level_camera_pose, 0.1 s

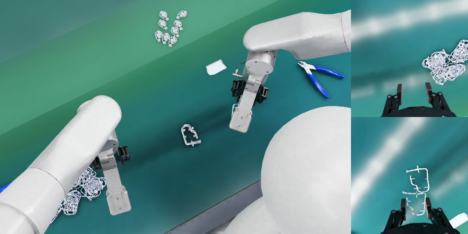R 183 1177 515, 0 100 0, -96 0 27, 33. L -148 1120 325, 0 100 0, -95 0 -31, 42. Camera 1221, 0 93 37, 100 0 0
R546794379500600500404500527033 L463780331500600500405500469042

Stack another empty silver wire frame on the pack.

R540794375500600499403500522027 L463780331500600500405500469043
